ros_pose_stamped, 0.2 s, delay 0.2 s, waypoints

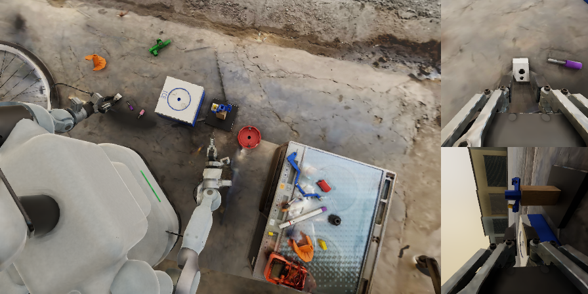R 385 41 146, 58 81 -9, 0 -11 -99, 11. L 74 508 18, 69 18 -70, 25 -97 0, 27. Camera 319 -126 1253, 6 9 -99, 83 -56 0
right_pose: {position: {x: 0.3853, y: 0.0414, z: 0.1460}, orientation: {x: -0.709, y: 0.203, z: -0.225, w: 0.636}}
right_gripper: {position: 0.0112}
left_pose: {position: {x: 0.0738, y: 0.5075, z: 0.0181}, orientation: {x: -0.914, y: -0.115, z: -0.385, w: 0.049}}
left_gripper: {position: 0.0269}

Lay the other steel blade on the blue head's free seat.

right_pose: {position: {x: 0.3858, y: 0.0409, z: 0.1467}, orientation: {x: -0.710, y: 0.204, z: -0.225, w: 0.635}}
right_gripper: {position: 0.0108}
left_pose: {position: {x: 0.0853, y: 0.4935, z: 0.0552}, orientation: {x: -0.916, y: -0.114, z: -0.381, w: 0.048}}
left_gripper: {position: 0.0000}
